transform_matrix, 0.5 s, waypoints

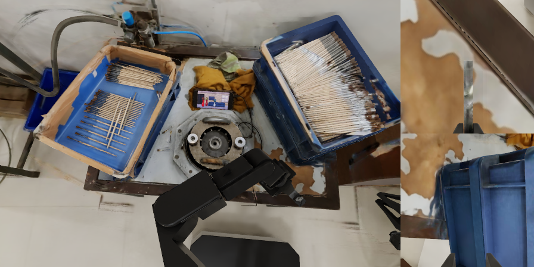R 512 -180 266, 52 47 -71, 71 22 67, 19. L 556 3 64, -4 -49 -87, -71 63 -32, 6. Base. Camera 456 282 886, 29 2 -96, 9 -100 1
right matrix: -0.470 0.711 0.524 0.512 0.855 0.218 0.471 -0.180 0.220 0.669 -0.710 0.266; gripper: 0.019
left matrix: -0.702 -0.710 -0.044 0.556 -0.602 0.626 -0.495 0.003 0.379 -0.321 -0.868 0.064; gripper: 0.006
base: 0.000 0.000 0.000

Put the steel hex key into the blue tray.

right matrix: -0.470 0.710 0.524 0.512 0.855 0.218 0.471 -0.180 0.220 0.669 -0.710 0.266; gripper: 0.020
left matrix: -0.258 -0.941 0.219 0.549 -0.884 0.138 -0.447 0.150 0.390 -0.309 -0.867 0.187; gripper: 0.000
base: 0.000 0.000 0.001
